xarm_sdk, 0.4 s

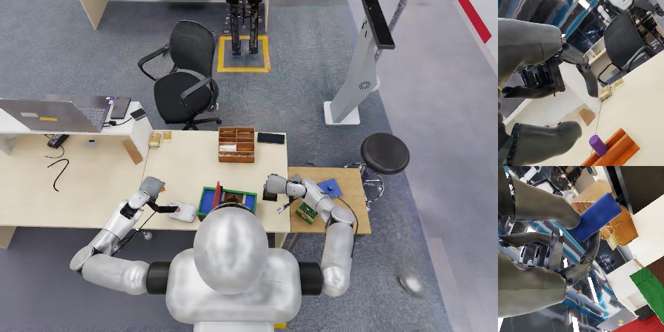R 486 -147 117, 73 7 -68, -5 100 5, 18, tips 38 138 84, 42 166 117, 15 109 55, -1 115 59, -24 114 57. L 429 384 166, 36 26 -90, -86 47 -21, 36, tips 42 -118 95, 44 -152 129, 17 -105 64, 1 -110 63, -23 -110 63. Camera -118 -38 1402, 48 0 -88, 1 -100 0
right.set_servo_cartesian([486.2, -146.8, 117.3, 175.7, 47.1, 179.9])
right.set_gripper_position(162)
right.move_thumb(38.4, 137.7, 84.3)
right.move_index(42.3, 165.7, 116.7)
right.move_middle(15.3, 109.0, 54.7)
right.move_ring(-0.7, 115.4, 59.2)
right.move_little(-24.4, 113.8, 57.3)
left.set_servo_cartesian([429.0, 383.9, 166.5, -167.0, 23.0, -113.4])
left.set_gripper_position(336)
left.move_thumb(42.3, -118.4, 94.9)
left.move_index(44.4, -151.8, 129.2)
left.move_middle(16.8, -105.1, 63.9)
left.move_ring(1.1, -109.8, 63.3)
left.move_little(-22.5, -110.0, 62.6)

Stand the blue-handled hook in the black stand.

right.set_servo_cartesian([485.5, -147.1, 116.0, 175.7, 47.0, 179.8])
right.set_gripper_position(395)
right.move_thumb(41.4, 133.1, 93.6)
right.move_index(42.2, 164.4, 116.8)
right.move_little(-24.4, 113.9, 57.2)
left.set_servo_cartesian([429.1, 384.0, 166.4, -167.1, 23.0, -113.4])
left.set_gripper_position(371)
left.move_thumb(42.3, -118.4, 94.8)
left.move_index(44.3, -151.0, 129.1)
left.move_ring(1.1, -109.8, 63.2)
